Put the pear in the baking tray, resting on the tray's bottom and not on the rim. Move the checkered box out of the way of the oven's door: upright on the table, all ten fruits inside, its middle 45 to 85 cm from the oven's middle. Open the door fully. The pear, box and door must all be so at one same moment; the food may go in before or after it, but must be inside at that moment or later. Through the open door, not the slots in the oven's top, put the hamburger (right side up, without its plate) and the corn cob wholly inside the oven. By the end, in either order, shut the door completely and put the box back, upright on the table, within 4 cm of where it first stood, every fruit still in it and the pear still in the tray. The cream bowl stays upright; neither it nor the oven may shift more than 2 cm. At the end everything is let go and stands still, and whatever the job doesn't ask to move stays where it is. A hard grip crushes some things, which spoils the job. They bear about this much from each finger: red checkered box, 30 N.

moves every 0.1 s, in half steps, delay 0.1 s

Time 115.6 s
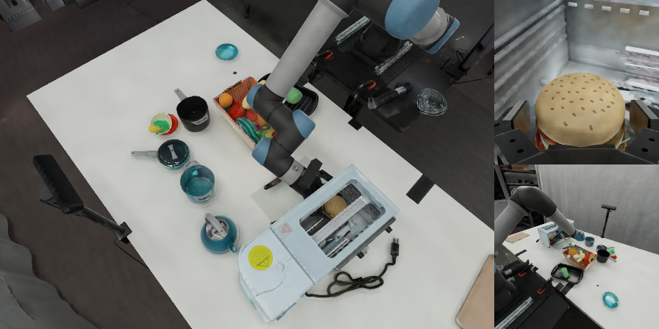C563 R568732332578542453448500414078

R381446572
R362432587
R344420599502504502500
R332410608505510503500
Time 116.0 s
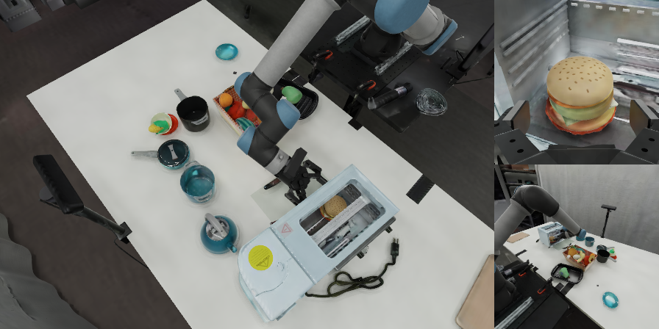C563 R556727340578542453448501414078

R322408612513526505477
R315410616520540508477
R307418615531556509477
R303428616538570512490
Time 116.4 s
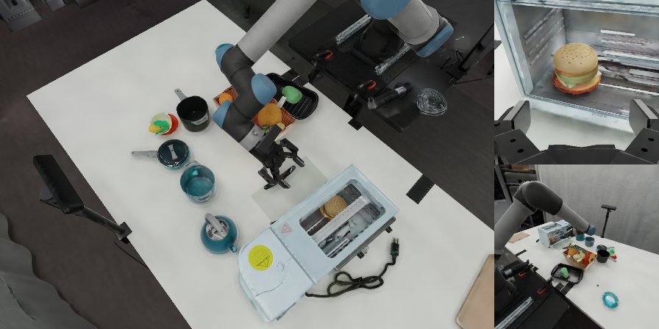C563 R535717353573545449441504419071

R299442617544580513492
R295454620546588514500
R293468620548592514500
R292478623548596514500
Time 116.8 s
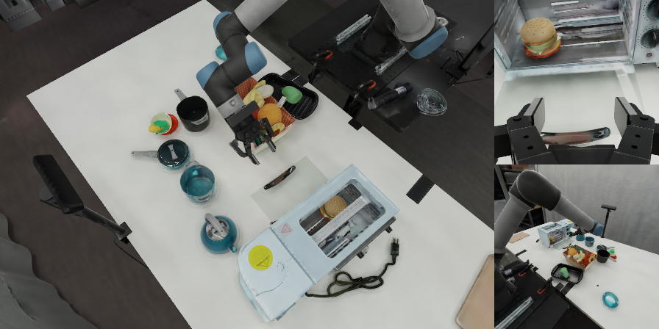C563 R508710368549561437416513447055

R290488623551598515500
R288496624551598515500
R288500626551600515500
R288502626551600515500
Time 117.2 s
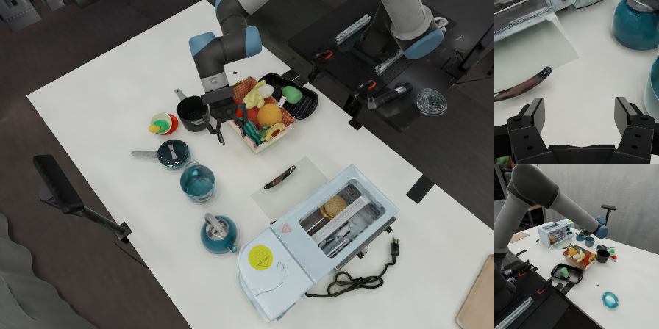C563 R487709381524575438403515482055

R289504628551598515500
R289508628551598515500
R289520628549594516500
R291532627546590514500
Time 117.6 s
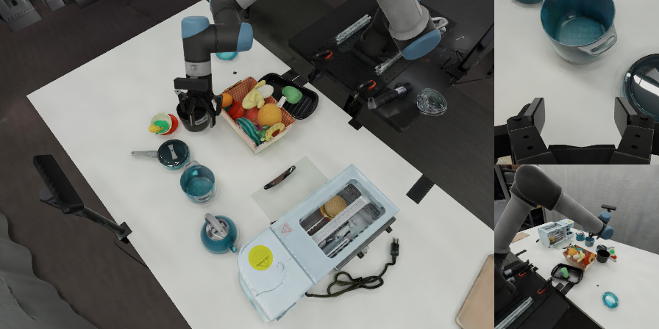C563 R462710396496588452403509524055

R303546618540580514500
R316558611536570512500
R350558591527554510500
R381554574520542508500
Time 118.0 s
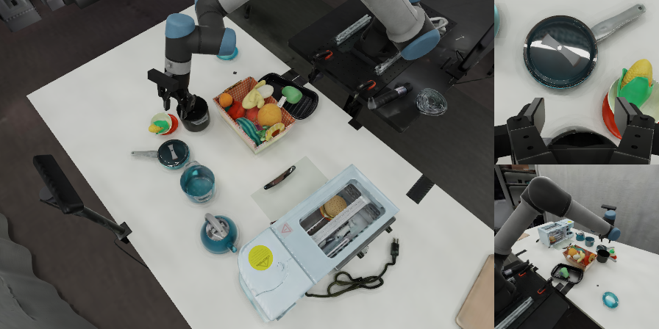C563 R436716411477594475419495558055

R421538551513528505500
R452526531509516502500
R473514518504510501500
R486510509
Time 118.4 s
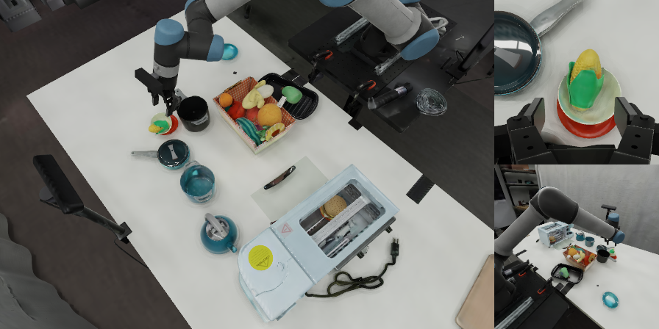C563 R427720417473595483425490566055

R491506506
R495506503
R497504503
hold
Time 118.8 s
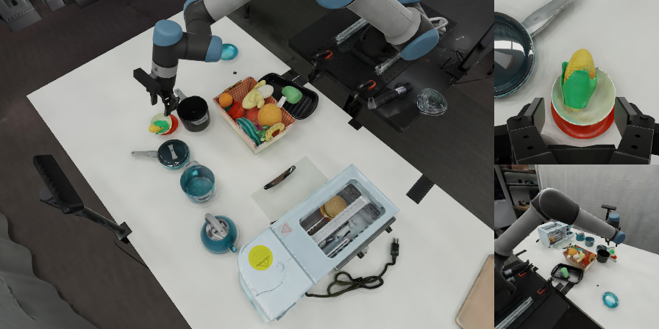C563 R426720418472595484426490567055

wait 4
R497514495500502500500
R492528490500506500500
R482556482500514500500
R472580476500522502500
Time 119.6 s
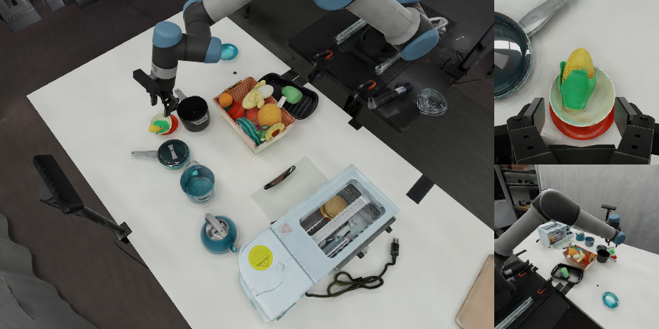C563 R425722418472595484427490568055

R470586474500520502500
R472584476500518502500
R475576479500512502500
R478568482500506500500
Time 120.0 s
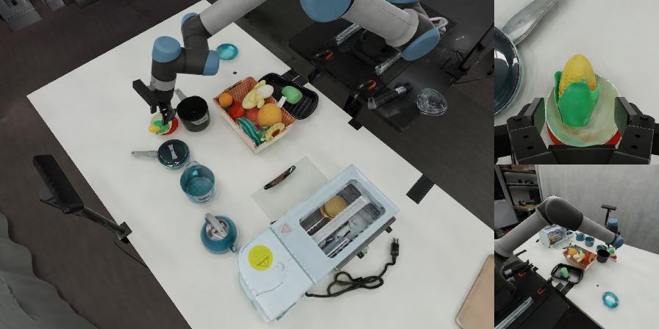C563 R422732415471595487433490574055

R480560486
R483554487
R488540490
R492526492
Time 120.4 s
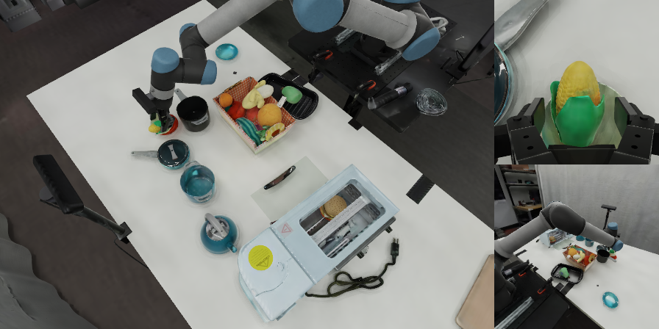C563 R419740414471595487435490575055

R496514493500500502460
R499506494500500502460
R499502496500500502460
hold
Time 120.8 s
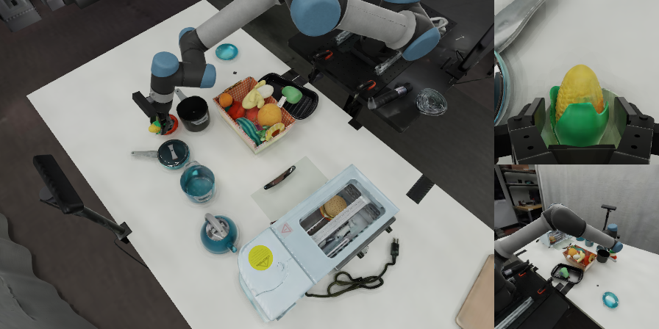C563 R419742413470595487435489575040

R500498500500500500460
R500498500500500500464
R500498500500500500464
R500498500500500500464
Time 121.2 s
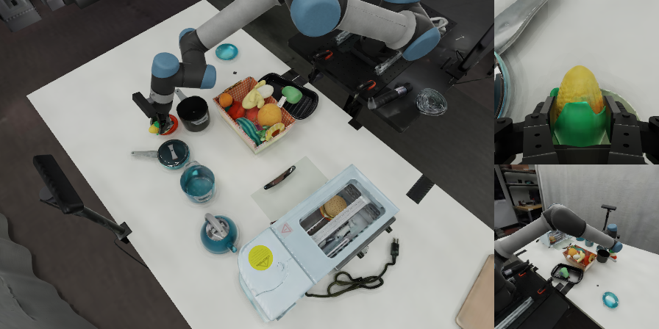C563 R419742413470595487435489575036

R500480502
R500462502
R504432499
R507406496498498500490
R525380484494492499490
R545362471492486500490
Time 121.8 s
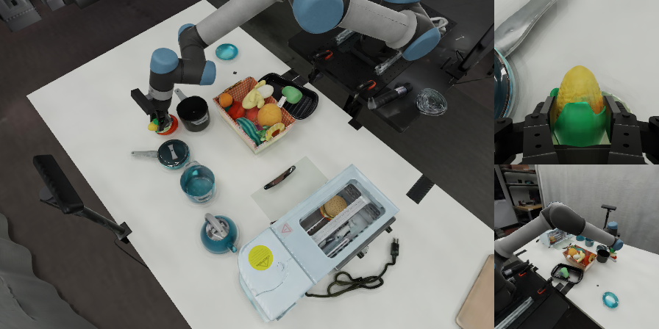C563 R419735413470595487435490575036

R573356453485476499490
R597356439480468500490
R629374418471454500490
R654394402465444500490
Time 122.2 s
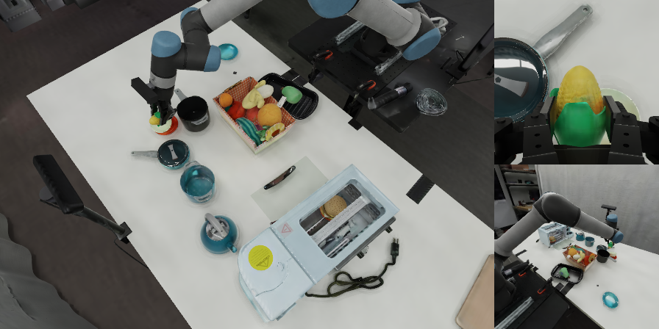C563 R426721408472594480428494570036

R675422387459432501490
R690444379455426500490
R697462374451422501490
R701474373449420501490
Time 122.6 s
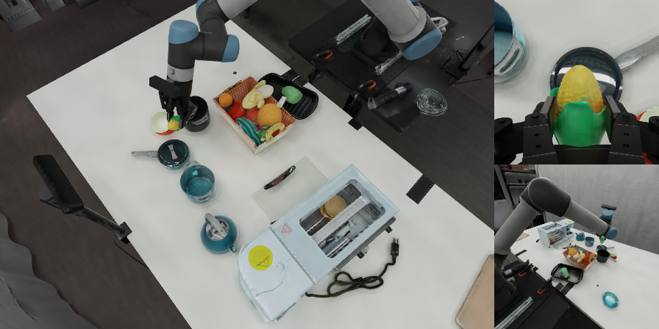C563 R446712395481589459413504549036

R703480372449420501490
R705482372449418501490
R705484374449418501490
R705488374449420501490
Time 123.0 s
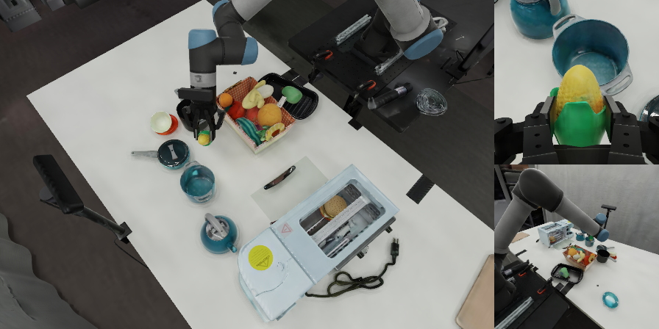C563 R473710377502577436401511511036

R706496376449422501490
R704504376451424501490
R702518377453428500490
R700532379455430500490
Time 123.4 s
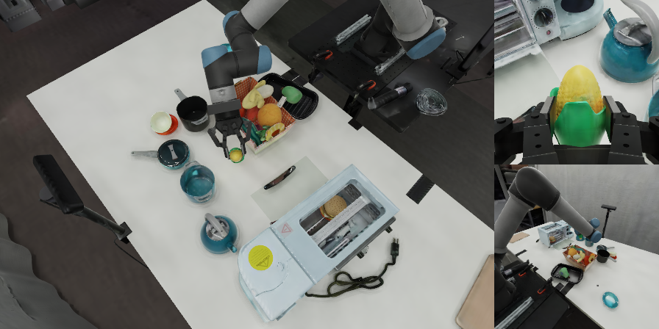C563 R495710364522564426403510480036

R690548388459438499490
R679558394463444500490
R647556414471456498490
R616550433479466499490
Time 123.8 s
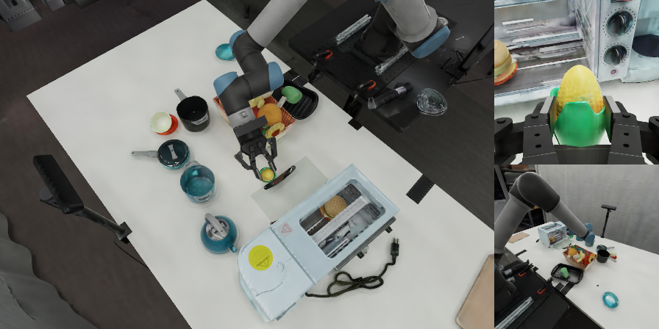C563 R520716348544550425413503451036

R578536456485478499490
R547522473492488500490
R526512486496494499490
R511506493
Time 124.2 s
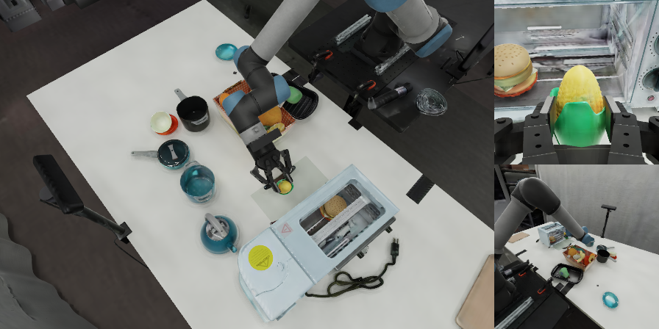C563 R529720343551546427418500443036

R505504497
hold
hold
hold
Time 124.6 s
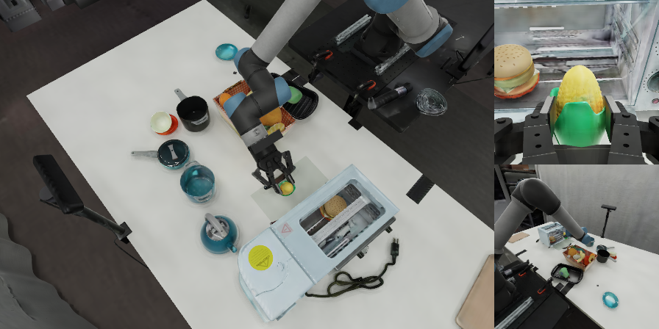C563 R530720343551545427418500443036

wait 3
R508502488
R517506476
R538516448
R553522425
R566530403
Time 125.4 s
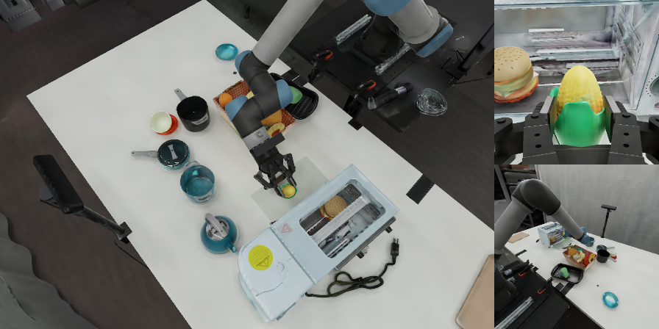C563 R532721340551545427418500443036

R576532391
R576532393
R572530400
R565526414
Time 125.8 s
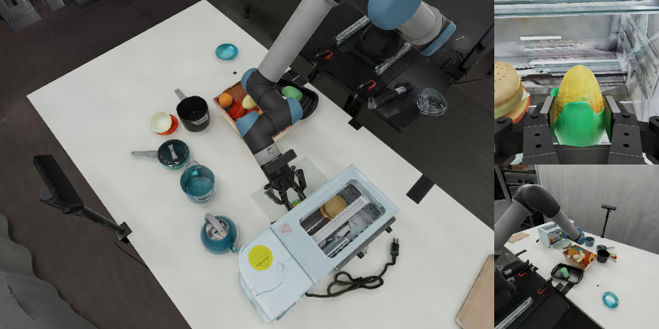C563 R540725328551545427418500443036

R557522424
R549518436
R543516443
R530512460
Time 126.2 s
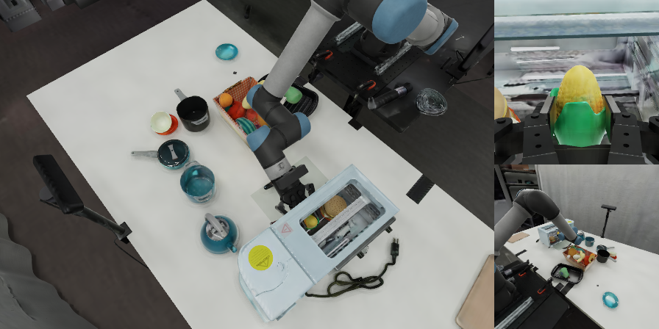C563 R548728317551545427418500443036

R521508473
R511504485500500502517
R505504493500500502517
R502502498500500502517
